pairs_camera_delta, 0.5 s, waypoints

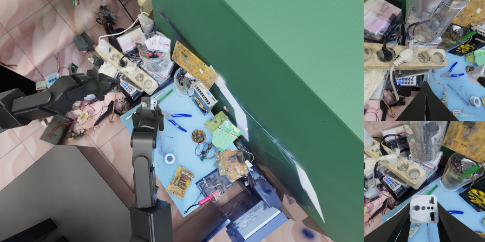R -108 -54 760, 3 -68 73, 100 4 0, 36. L -235 -140 768, 65 -24 72, 68 61 -41, 0. Camera 933, 0 -16 -99

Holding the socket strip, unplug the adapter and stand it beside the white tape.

R: position x=+85 y=+152 z=+81 rotation rx=+0.3 ry=+3.1 rz=+19.1 grip=-36 | L: position x=+0 y=+0 z=+0
